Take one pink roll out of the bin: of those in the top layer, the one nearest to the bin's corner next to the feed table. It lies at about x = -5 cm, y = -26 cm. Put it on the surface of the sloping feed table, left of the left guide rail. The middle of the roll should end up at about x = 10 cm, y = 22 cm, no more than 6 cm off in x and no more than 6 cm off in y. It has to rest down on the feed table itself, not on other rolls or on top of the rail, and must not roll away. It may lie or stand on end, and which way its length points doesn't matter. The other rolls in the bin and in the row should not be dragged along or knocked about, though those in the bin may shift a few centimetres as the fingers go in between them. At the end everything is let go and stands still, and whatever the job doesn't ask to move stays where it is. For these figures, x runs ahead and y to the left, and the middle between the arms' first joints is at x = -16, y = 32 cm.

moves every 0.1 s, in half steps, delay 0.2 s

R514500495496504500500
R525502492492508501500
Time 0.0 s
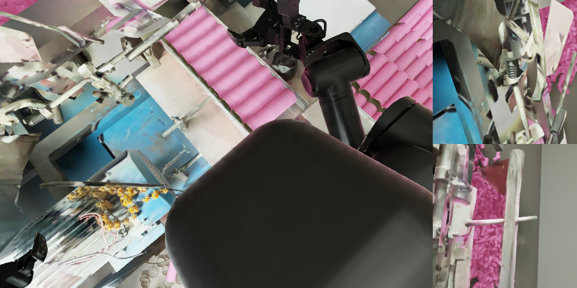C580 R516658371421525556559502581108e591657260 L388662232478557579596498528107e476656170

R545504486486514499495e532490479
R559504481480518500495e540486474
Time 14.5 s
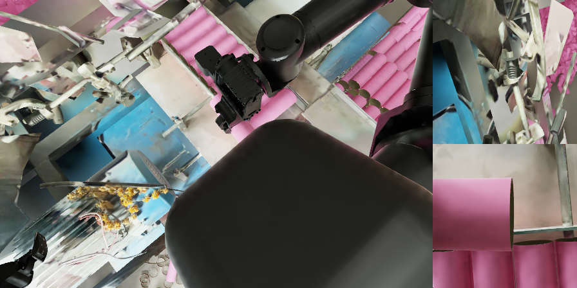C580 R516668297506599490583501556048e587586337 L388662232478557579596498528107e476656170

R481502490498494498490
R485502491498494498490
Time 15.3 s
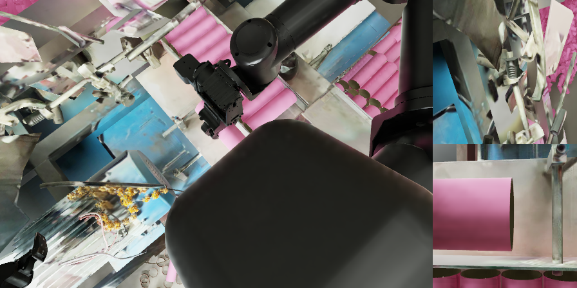C580 R508669294508599490578500562048e576586338 L388662232478557579596498528107e476656170

hold
hold
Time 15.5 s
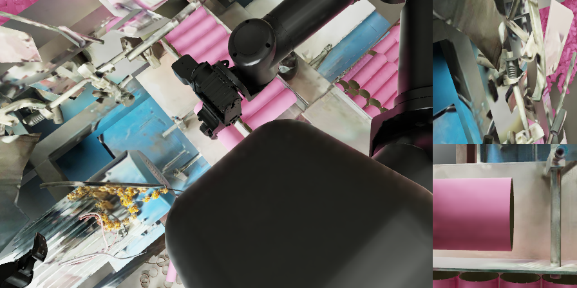C580 R508669294507599490578501563048e576586338 L388662232478557579596498528107e476656170

hold
R502522498
R502542500
R504558500498500496490
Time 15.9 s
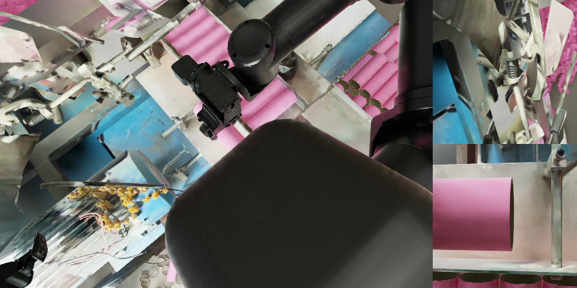C580 R508669294507599490578501563048e575587338 L388662232478557579596498528107e476656170

R504564500
R504566500
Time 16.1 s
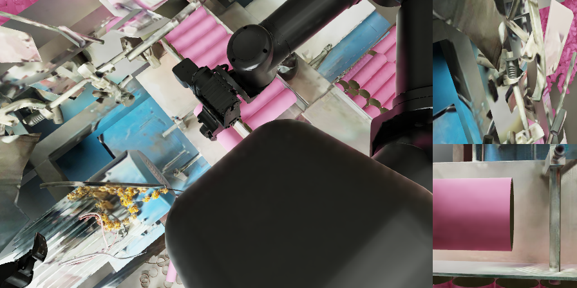C580 R507674294507599490578501563048e574589338 L388662232478557579596498528107e476656170

R506562497
R506540497
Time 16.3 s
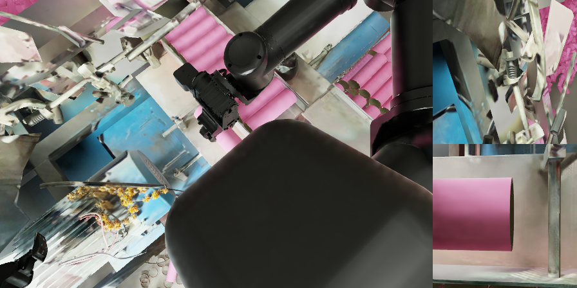C580 R507680294508599489578501563048e573591338 L388662232478557579596498528107e476656170

R506534496
R502534498
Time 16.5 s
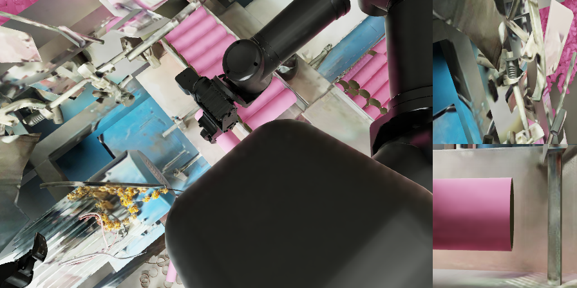C580 R508686294508599489578500563048e571594337 L388662232478557579596498528107e476656170

R504536498
R504522500
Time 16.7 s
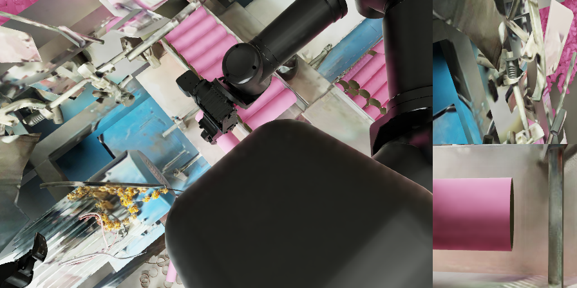C580 R508689294508599489578501563048e571595337 L388662232478557579596498528107e476656170

R504518498
R502518498
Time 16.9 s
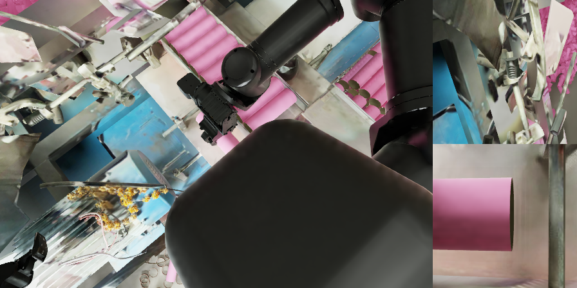C580 R508692294508599489578500563048e570597337 L388662232478557579596498528107e476656170

R502518498
R502516498e500518496
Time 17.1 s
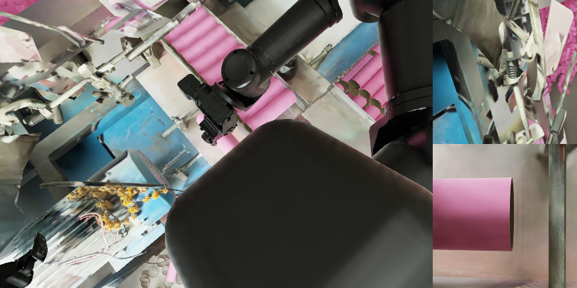C580 R508693294508599489578500563048e570597337 L388662232478557579596498528107e476656170

R502516498e502518496
R502516498
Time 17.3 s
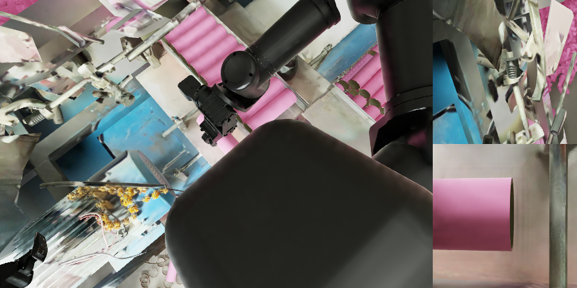C580 R508695294508599489578500563048e569598337 L388662232478557579596498528107e476656170

R502514500
R502508498
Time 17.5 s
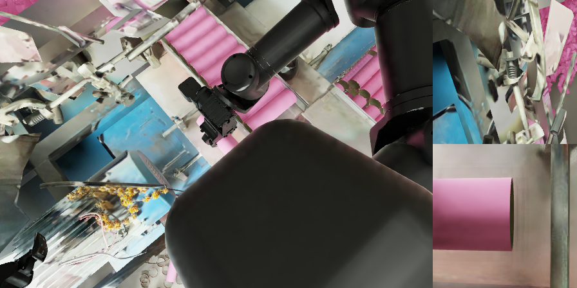C580 R508696294508599489578500563048e570600336 L388662232478557579596498528107e476656170

R502504498
hold
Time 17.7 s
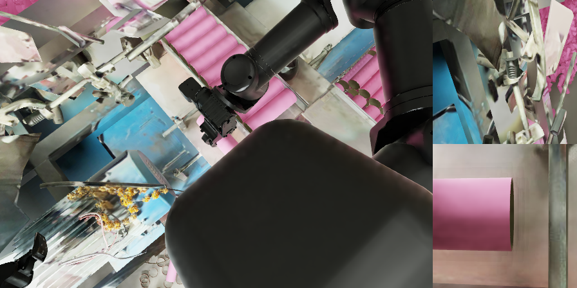C580 R508697294508599489578500563048e569601336 L388662232478557579596498528107e476656170

hold
R502500500500502498525
